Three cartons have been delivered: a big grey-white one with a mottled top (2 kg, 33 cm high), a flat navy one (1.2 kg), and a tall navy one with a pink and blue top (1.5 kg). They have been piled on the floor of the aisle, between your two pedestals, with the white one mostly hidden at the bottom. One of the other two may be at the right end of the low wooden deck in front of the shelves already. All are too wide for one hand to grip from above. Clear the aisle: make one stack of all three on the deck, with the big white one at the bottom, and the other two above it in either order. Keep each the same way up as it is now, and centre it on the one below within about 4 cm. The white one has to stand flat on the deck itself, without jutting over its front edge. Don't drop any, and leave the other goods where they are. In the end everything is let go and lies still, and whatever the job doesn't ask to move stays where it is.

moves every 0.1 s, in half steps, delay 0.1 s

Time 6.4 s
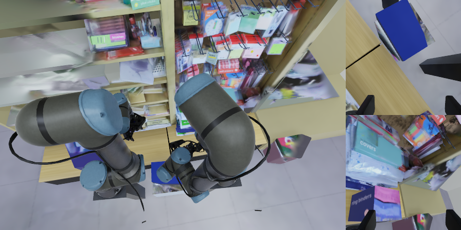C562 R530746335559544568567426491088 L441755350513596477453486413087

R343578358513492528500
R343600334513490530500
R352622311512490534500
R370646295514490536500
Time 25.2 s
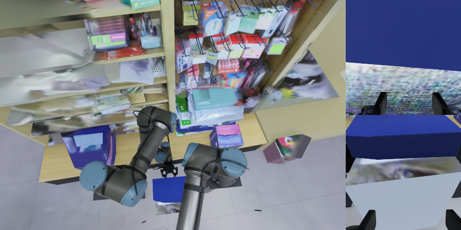C562 R494860220500558582600500499088 L488886301512563423401500485060

L500500500500500500500
L500500500
L498498520
L498500514
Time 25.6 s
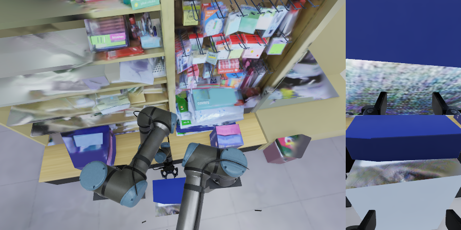C562 R494860220500558582600500499088 L488886300512563423401500485060

L497500508
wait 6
L500500498
L498502496
L499502494
L499502492
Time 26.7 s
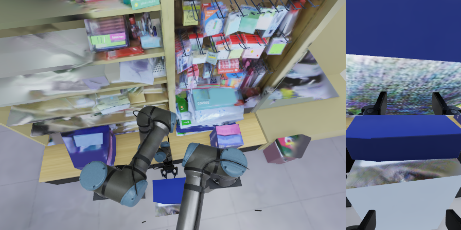C562 R494860220500558582600500499088 L488886301512563423401501485060

L497502490
L497502490498500502500
L497502490
L499502490
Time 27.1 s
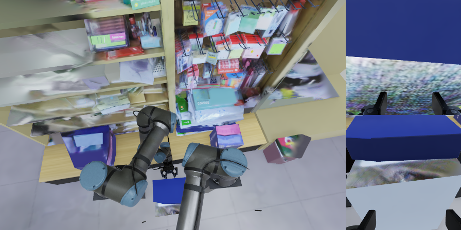C562 R494860220500558582600500499088 L487886300512563423401500485060

L499502490
L501502490
L499500490
L501500490496500500500
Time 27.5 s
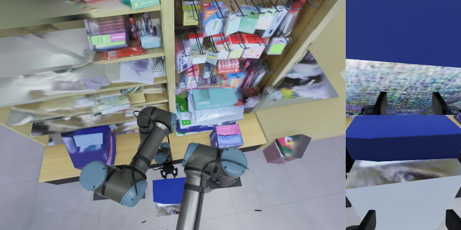C562 R494860220500558582600500499088 L487887299511563423401500485060

L499500490
L501502490
L501502490
L500500486
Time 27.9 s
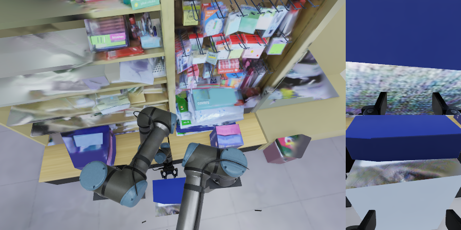C562 R494860220500558582600500499088 L487887299512562422401500485060

L500500482496500500500
L501500476494500501500
L501500472492500501500
L501500470494500501500
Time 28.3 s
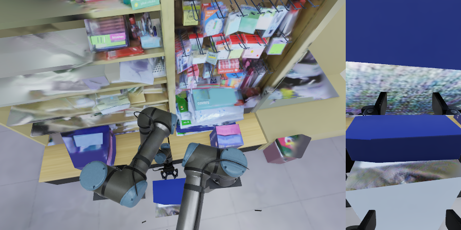C562 R494860220500558582600500499088 L488886297512561421401500485060

L502500468494500499500
L502502468494500499500
L500500468492500499500
L500502468492500499500
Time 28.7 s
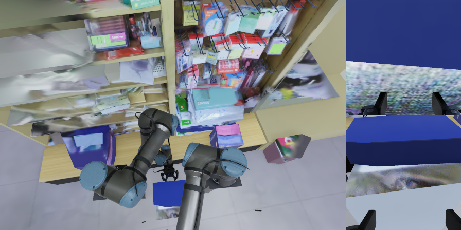C562 R494860220500558582600500499088 L489886293512558420401500485060

L502500468494500499500
L502502468494500499500
L502500468494500501500
L502500468492500501500
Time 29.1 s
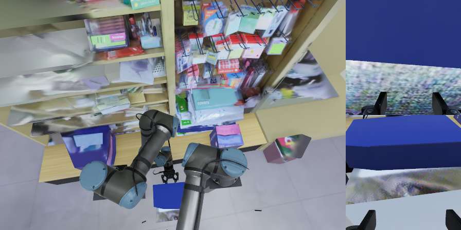C562 R494860220500558582600500499088 L489887289513556418401500485060

L501500470494500499500
L500500500500500500500
L500500500
L497498512
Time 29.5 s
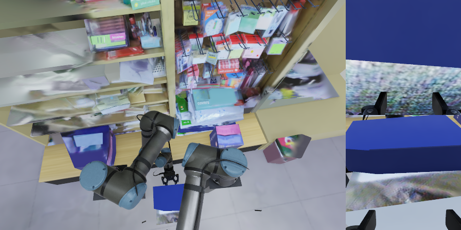C562 R494860220500558582600500499088 L489887287513554417401500485060

hold
hold
hold
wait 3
R500502500500500500472 L500498502500500502527
